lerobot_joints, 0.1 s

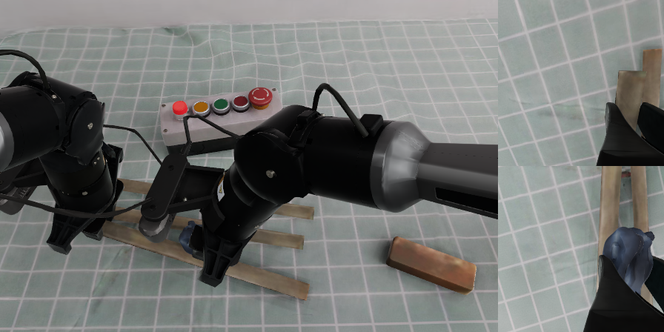R joints 51 108 -79 10 42 -26, 252 89 82, 11 40 -91, 95 -30 -2, 32. L joints -17 96 -59 11 57 -93, 294 238 57, 3 16 -99, 96 -30 -2, 21. Camera 30 31 517, 60 2 -80, -2 -100 -3
{"right_j1.pos": 51.5, "right_j2.pos": 108.3, "right_j3.pos": -78.6, "right_j4.pos": 10.1, "right_j5.pos": 42.0, "right_j6.pos": -26.5, "right_grip.pos": 32, "left_j1.pos": -16.8, "left_j2.pos": 95.6, "left_j3.pos": -58.6, "left_j4.pos": 11.2, "left_j5.pos": 56.8, "left_j6.pos": -93.5, "left_grip.pos": 21}

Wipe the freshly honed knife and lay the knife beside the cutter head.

{"right_j1.pos": 53.3, "right_j2.pos": 111.9, "right_j3.pos": -83.2, "right_j4.pos": 8.2, "right_j5.pos": 42.6, "right_j6.pos": -23.8, "right_grip.pos": 25, "left_j1.pos": -16.8, "left_j2.pos": 95.6, "left_j3.pos": -58.6, "left_j4.pos": 11.2, "left_j5.pos": 56.8, "left_j6.pos": -93.5, "left_grip.pos": 0}
